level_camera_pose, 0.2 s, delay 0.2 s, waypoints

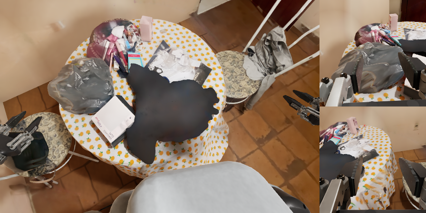R 437 546 266, -52 31 80, 86 18 48, 52. L -387 519 180, 28 32 91, 95 2 -30, 48. Camera 782, 0 92 38, 100 0 0
R609637317448531580586518548052 L403630295528532591595502470048

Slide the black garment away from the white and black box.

R600649316443540572581541541046 L429637307539543581590500457000
